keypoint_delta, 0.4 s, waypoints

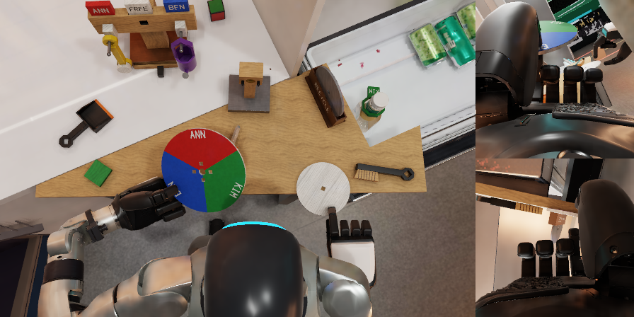R 203 866 26, -45 50 74, -14 -86 50, 33, tips -65 75 186, -70 126 191, -56 85 122, -74 95 116, -93 101 109. L -114 742 81, 75 -60 28, -40 -75 -52, 4, tips -23 -83 190, -25 -110 194, -29 -83 134, -49 -87 131, -70 -93 128. Camera 878, 0 98 18, 100 0 0

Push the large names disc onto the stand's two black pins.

R500500500499496502500504498t500500500i500500500 L525470557525523430523514427
